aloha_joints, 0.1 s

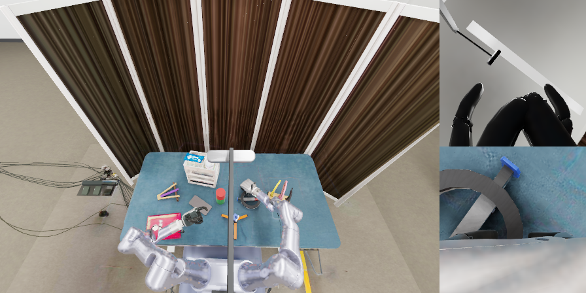R joints 65 -91 -4 -53 107 -29 182, 510 -150 27, -16 15 -98, 77 64 -3, 36, tips -15 95 116, -32 121 143, -31 74 86, -43 74 67, -58 71 57. L joints -29 -93 4 -60 124 87 227, 261 126 264, -6 -48 88, 78 -57 -26, 75, tips 26 82 133, 44 141 146, 34 77 77, 47 83 63, 62 81 51. Camera -63 18 1289, 62 2 -79, 3 -100 0
[-0.503, -1.619, 0.071, -1.053, 2.171, 1.520, 3.970, 0.79, 0.026, 0.082, 0.133, 0.044, 0.141, 0.146, 0.034, 0.077, 0.077, 0.047, 0.083, 0.063, 0.062, 0.081, 0.051, 1.142, -1.597, -0.073, -0.924, 1.867, -0.503, 3.181, 0.37, -0.015, 0.095, 0.116, -0.032, 0.121, 0.143, -0.031, 0.074, 0.086, -0.043, 0.074, 0.067, -0.058, 0.071, 0.057]

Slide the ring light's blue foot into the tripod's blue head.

[-0.503, -1.619, 0.071, -1.053, 2.171, 1.520, 3.970, 0.78, 0.026, 0.081, 0.134, 0.044, 0.142, 0.146, 0.034, 0.077, 0.077, 0.047, 0.083, 0.063, 0.062, 0.081, 0.051, 1.139, -1.609, -0.074, -0.911, 1.862, -0.506, 3.185, 0.36, -0.014, 0.096, 0.116, -0.032, 0.120, 0.143, -0.031, 0.074, 0.086, -0.043, 0.074, 0.067, -0.058, 0.071, 0.057]
